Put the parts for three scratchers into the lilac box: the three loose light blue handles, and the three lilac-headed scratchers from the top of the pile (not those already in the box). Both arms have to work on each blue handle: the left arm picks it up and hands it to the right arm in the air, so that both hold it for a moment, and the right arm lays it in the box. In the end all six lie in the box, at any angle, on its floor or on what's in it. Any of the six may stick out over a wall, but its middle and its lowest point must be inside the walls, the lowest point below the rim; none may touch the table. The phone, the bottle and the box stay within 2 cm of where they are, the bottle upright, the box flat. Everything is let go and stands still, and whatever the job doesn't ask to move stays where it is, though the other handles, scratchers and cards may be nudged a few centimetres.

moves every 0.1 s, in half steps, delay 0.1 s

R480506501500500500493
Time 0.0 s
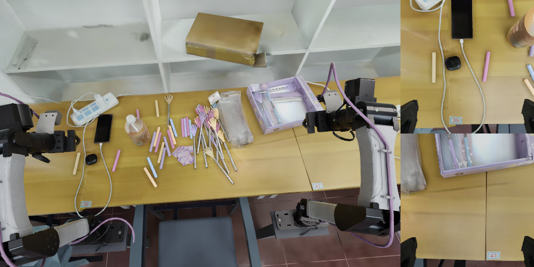C562 R599670349494589545599501510090 L380670330496588547600501507090

R458514503500500500493
R427524505500500500488
R411526508502504500492
R393528511504510500488
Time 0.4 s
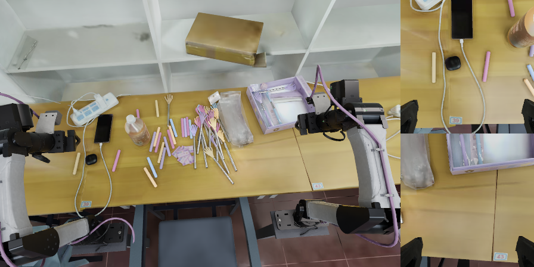C562 R590674349492591542599502515078 L380670330496588547600501507090

R383530516506514500492
R372536520508518501489
R370544527506522500492
R368550529506522498481
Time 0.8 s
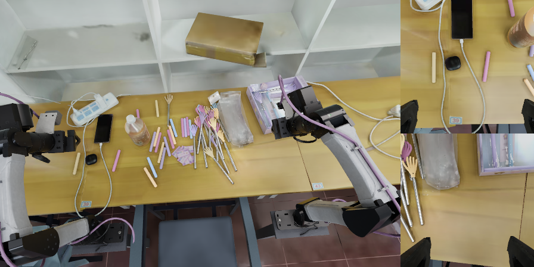C562 R565681348492591541598501519062 L380670330496588547600501507090

R366548531506524500485
R364542531508522501485
R359532535510522503492
R355524537514520505488
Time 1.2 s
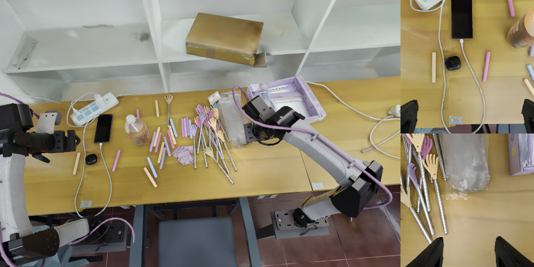C562 R544692349496592538599498516042 L380670330496588547600501507090

R356526533512518505492
R370528527510516505489
R380526526508514503492
R404520522508512503488
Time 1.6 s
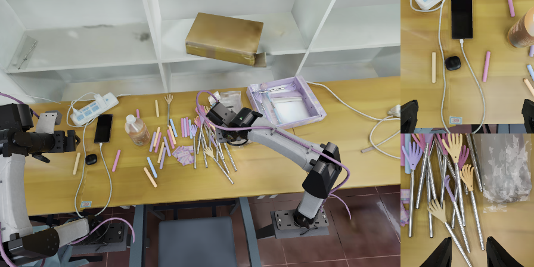C562 R517699353496592540599499512026 L380670330496588547600501507090

R421516519508512501492
R461508509506510498500
R487502507504508496500
R506498504504506494500
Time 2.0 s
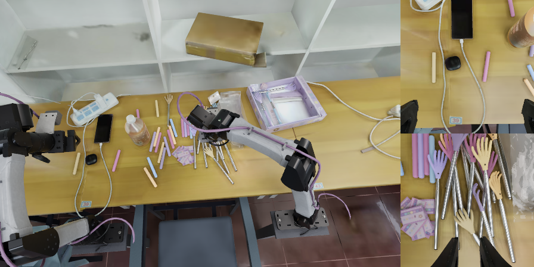C562 R506702354495591542600501510018 L380670330496588547600501507090

R508494505504506494500
R506494506504504494500
R506494504504504494500
R504498504
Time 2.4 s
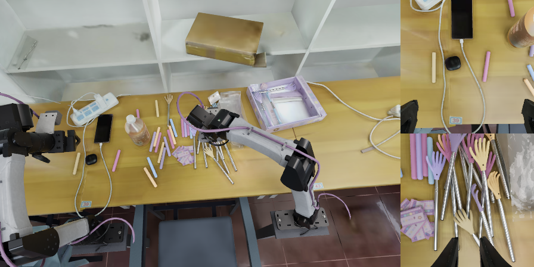C562 R507701355496590543600500508018 L380670330496588547600501507090

R504504500
R502506498
hold
hold
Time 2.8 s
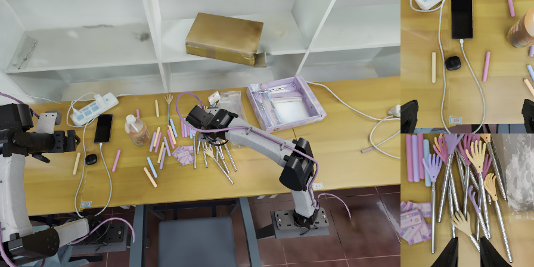C562 R508702355499590544600498507018 L380670330496588547600501507090

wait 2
R486518507500504500500
R473538516504510500500
R450568531508518501500
R435588540512526503500
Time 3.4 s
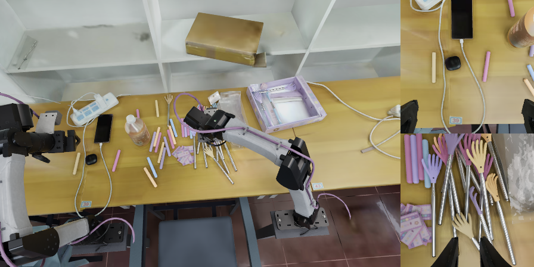C562 R505707356502590544600496504018 L380670330496588547600501507090

R429592545514530505500
R435588546518532507500
R455572537516524507500
R472560528512518507500
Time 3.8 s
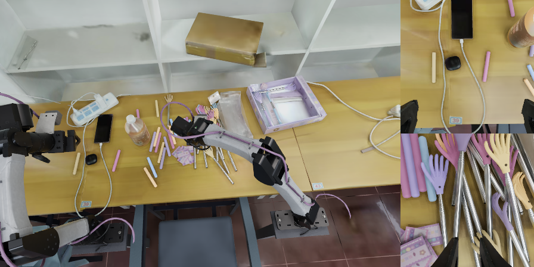C562 R496723361508588547600494493018 L380670330496588547600501507090

R485554519510510507500
R487556517508506507500
R491546511506504504500
R495538508
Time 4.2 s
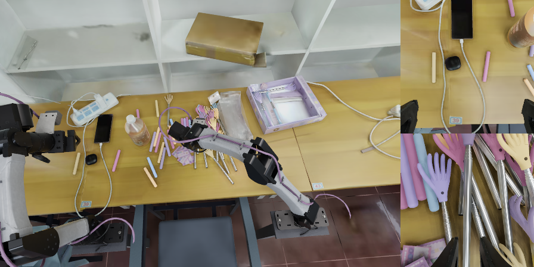C562 R493732363509586550599497487018 L380670330496588547600501507090

R498524506
R500514504
R500512504
R502512502
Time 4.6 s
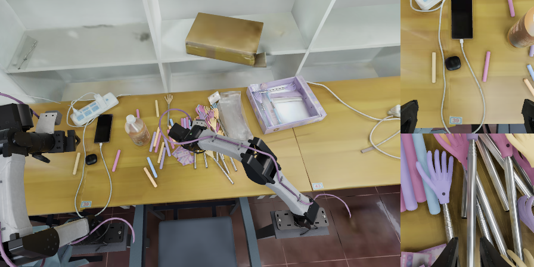C562 R493734364508586550599498487018 L380670330496588547600501507090

R502512502
R504512502
R504512500
R504508500
R502504500
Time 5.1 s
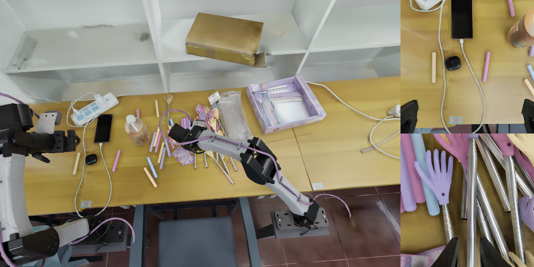C562 R493735364509586551599498486018 L380670330496588547600501507090

hold
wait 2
R502504500
R504510500
R504512500
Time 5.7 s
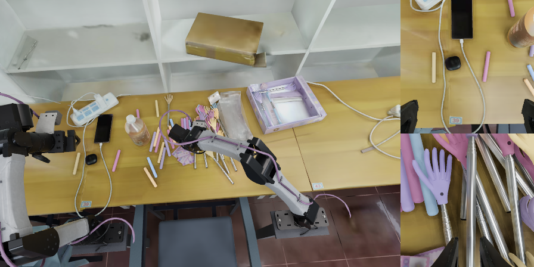C562 R493736364509586551599497486018 L380670330496588547600501507090

R502512500
R498510502
R498514502
R500516502
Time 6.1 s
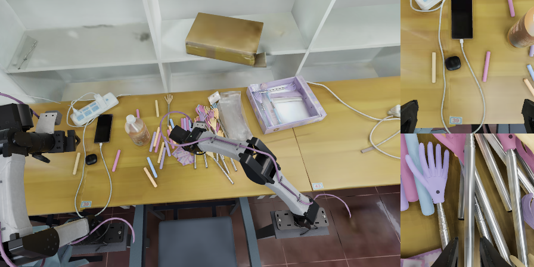C562 R493738364509586551599497486018 L380670330496588547600501507090

R500518502
R500518502
R500516502
R502510502
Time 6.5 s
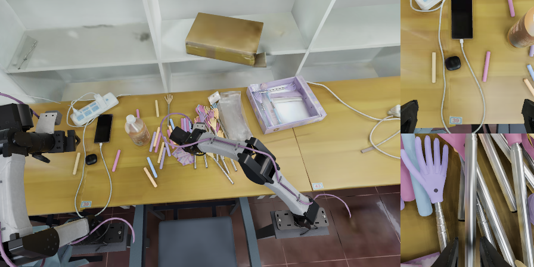C562 R493741364509586551599497486018 L380670330496588547600501507090

R502506500
hold
hold
hold
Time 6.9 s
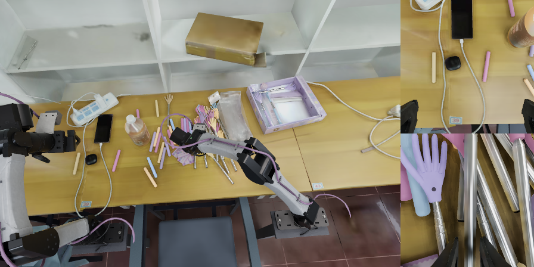C562 R493741364509586551599498486018 L380670330496588547600501507090

hold
R500502500500502500483
R502502502500502500483
R500500502500500500493
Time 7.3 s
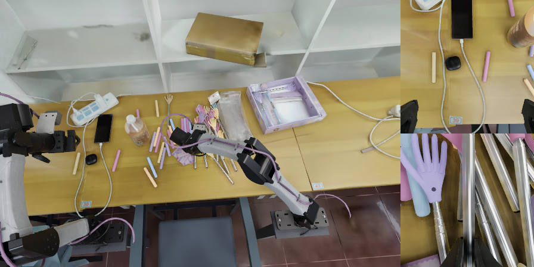C562 R493741364509586551599498486009 L380670330496588547600501507090

R500500502500500500493
R500482502500500500493
R500462502
R500436502
R498408502
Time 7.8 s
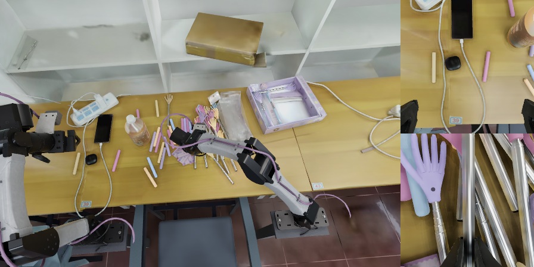C562 R494741364510586550599497486009 L380670330496588547600501507090

R498376502505500508493
R500350502509500513493
R535342512511496515493
R562334528515494519493
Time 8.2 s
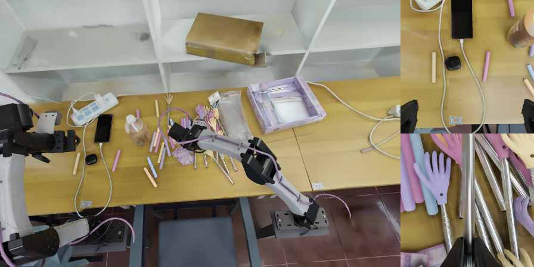C562 R494729364509586551599498486009 L380670330496588547600501507090

R607370545513488515493
R634414567509484513493
R641456575505480508493
R631472575505474508493
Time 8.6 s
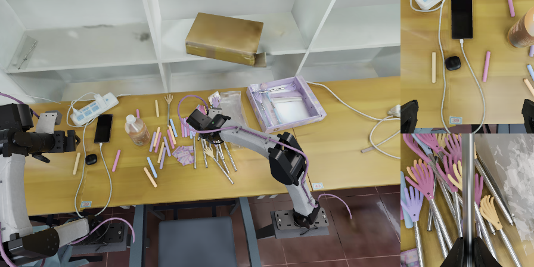C562 R518718371509585552599498487009 L380670330496588547600501507090

R618470572507468509493
R612462572509464511493
R611454576511464513493
R613454576513464511493
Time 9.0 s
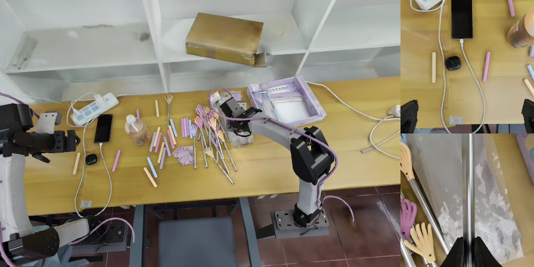C562 R541721379507587549600496493009 L380670330496588547600501507090

R615458574511462509493
R614460572512460507493
R616460572514460507493
R618462572514460507493
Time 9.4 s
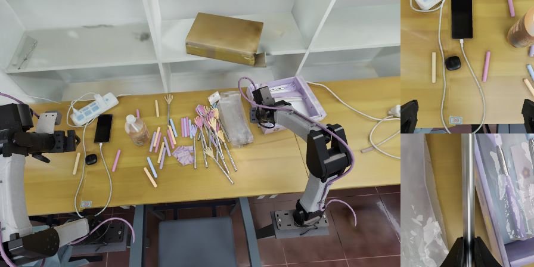C562 R569721391502588548600496502009 L380670330496588547600501507090

R618466572514460505493
R617470576512460503493
R613474582512460503493
R611480576510460503493
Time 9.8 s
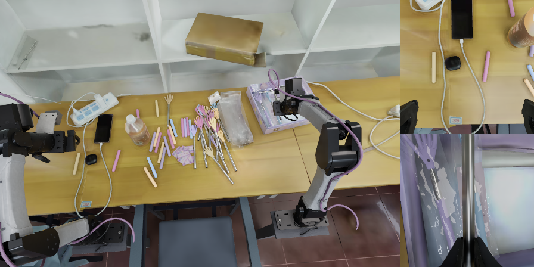C562 R594721401498587549599496511009 L380670330496588547600501507090

R586498558506462502493
R565514544502464504493
R524538526496470506493
R497552516491476509493
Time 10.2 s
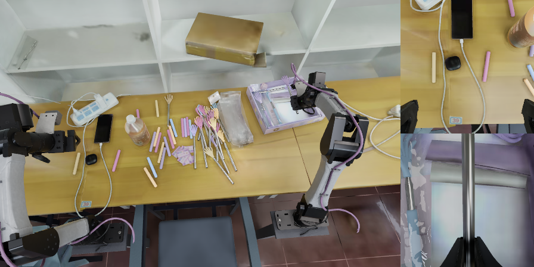C562 R610725408496588547598495519009 L380670330496588547600501507090

R479556509491482511493
R475554508491486511493
R479534513499488510493
R481516517505490508493
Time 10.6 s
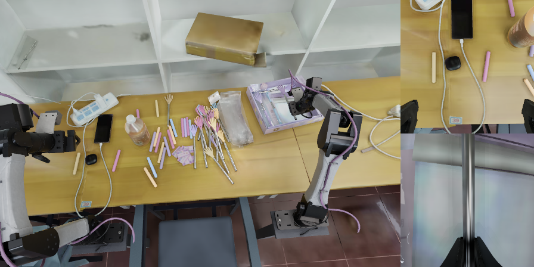C562 R611741406492593536597499524009 L380670330496588547600501507090

R481496521509490509493
R482488523511490509493
R481488519511490509493
R481486519509492509493
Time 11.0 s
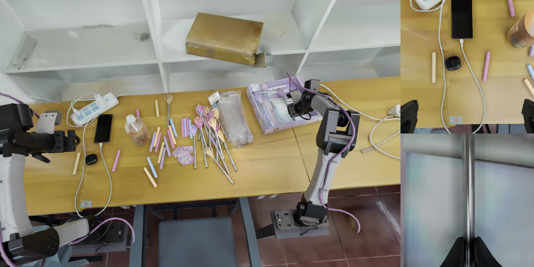C562 R611742407492593536597499525009 L380670330496588547600501507090

R481484517509492509493
R481484517509492509493
R481484517509492509493
R483486515509492509493
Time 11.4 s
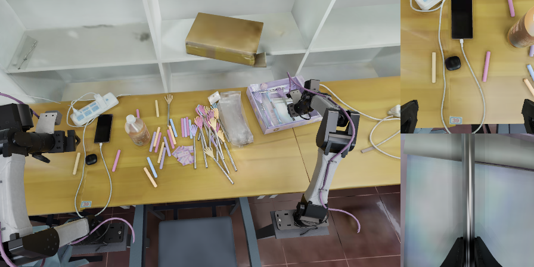C562 R610742407491592537597499525009 L380670330496588547600501507090

R487488511508494507493
R491490507504496502493
R496492504
R498494502
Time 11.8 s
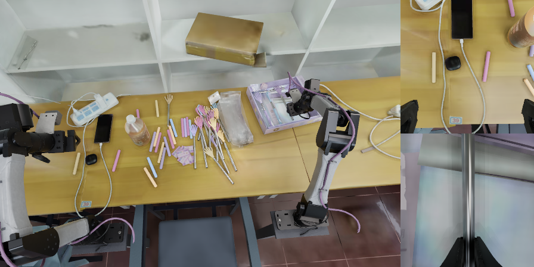C562 R609741409487591539596502528009 L380670330496588547600501507090

R500494502
R502494502
R502494502
R502494500
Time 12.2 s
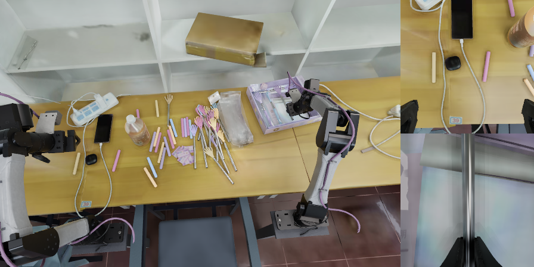C562 R608741409487591540596501528009 L380670330496588547600501507090

R502496500
hold
hold
hold
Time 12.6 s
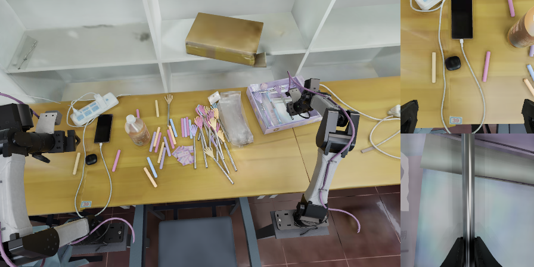C562 R608741409487591540596501528009 L380670330496588547600501507090

R502498498500500500514
R502498498500500500510
R502470500504500500507
R502444500506500500500
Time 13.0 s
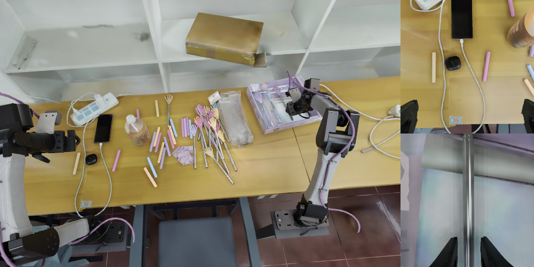C562 R608741409487591539596501528019 L380670330496588547600501507090

R502398500510502499500
R502354504516502499500
R482330495520502497500
R461330481520502497500
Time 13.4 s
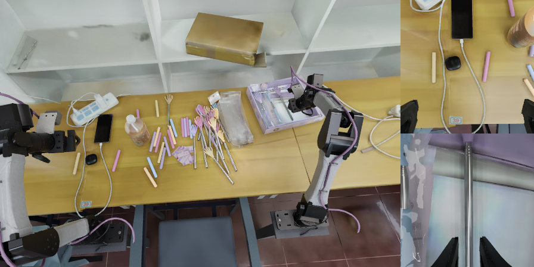C562 R608725410488589545596499529018 L380670330496588547600501507090

R411390450510506501500
R375450428500510502500
R354506410492514503500
R355528414492520501500
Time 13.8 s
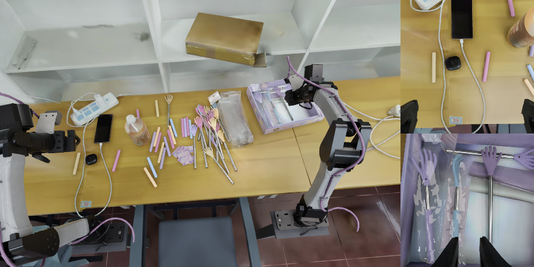C562 R588711401486587548595498531018 L380670330496588547600501507090

R367522425498524500500
R374510432504528500500
R376502436506528500500
R374502438508530503500
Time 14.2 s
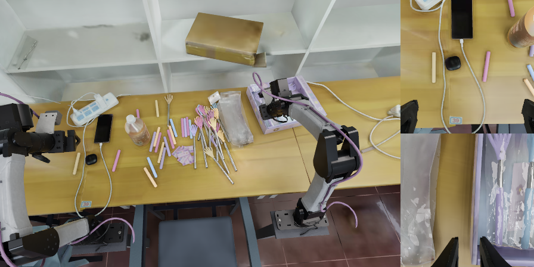C562 R562716386489589543596498529018 L380670330496588547600501507090

R374506438506530502500
R376510434504532502500
R378512432504532500500
R378520432502532500500
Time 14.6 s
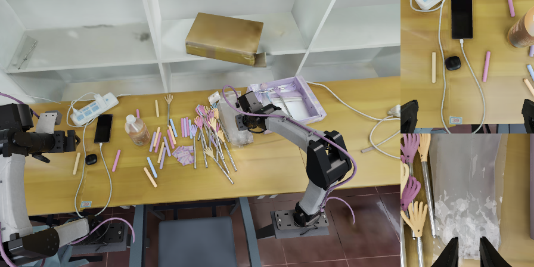C562 R540716375489589545597499525018 L380670330496588547600501507090

R376526436500532498500
R378532436498532498500
R380532436498532496500
R382532434498532494500
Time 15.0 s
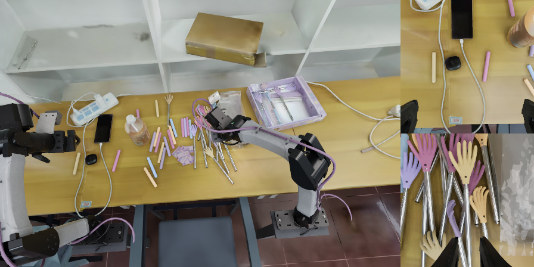C562 R514718362490589545598501519018 L380670330496588547600501507090

R394536439498530494500
R408540442499530492500
R447558458499526490500
R474570474501524488500
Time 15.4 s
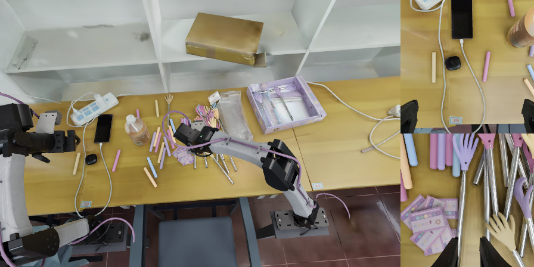C562 R490721351491589544599504512018 L380670330496588547600501507090

R507586490501518488500
R516590503503516488500
R517570511505512492500
R517554513507510492500
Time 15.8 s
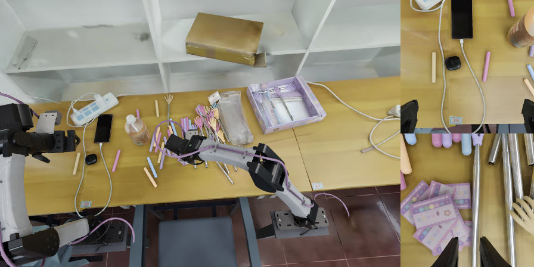C562 R486732347496591542600501507018 L380670330496588547600501507090

R517538515506508494500
R517528515507508492500
R519528513507508492500
R521528511505506490500
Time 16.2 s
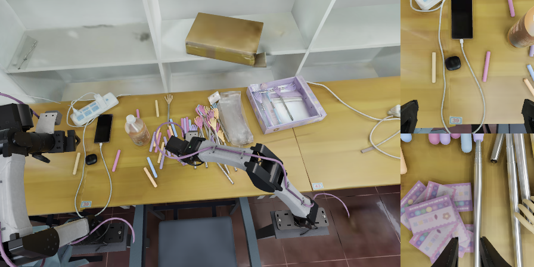C562 R486733347496590543600502506018 L380670330496588547600501507090

R521528513505506490500
R519526509505506492500
R516518505502504494500
R510506505
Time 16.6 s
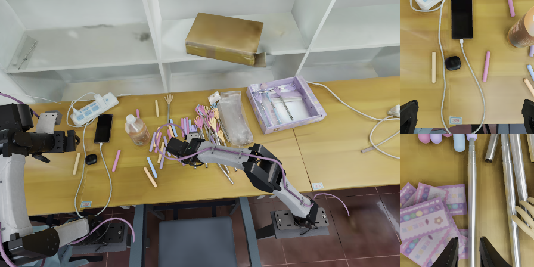C562 R488737348500590544600498504018 L380670330496588547600501507090

R502498504
R500496504
hold
hold
